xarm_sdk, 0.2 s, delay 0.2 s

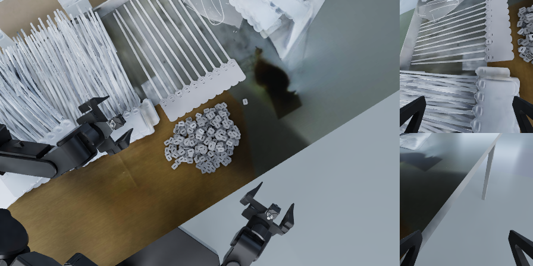R 439 -232 32, 93 0 -37, -1 -100 -1, 99. L 369 228 146, 78 0 -62, -31 -87 -39, 99. Camera 287 -83 1191, 15 10 -98, 57 -82 0
right.set_servo_cartesian([439.2, -231.8, 31.9, -178.7, -68.1, -1.6])
right.set_gripper_position(841)
left.set_servo_cartesian([369.0, 227.7, 145.5, -148.1, -43.1, -42.6])
left.set_gripper_position(844)

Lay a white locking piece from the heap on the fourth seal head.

left.set_servo_cartesian([365.8, 198.5, 135.5, -156.3, -36.2, -35.8])
left.set_gripper_position(365)
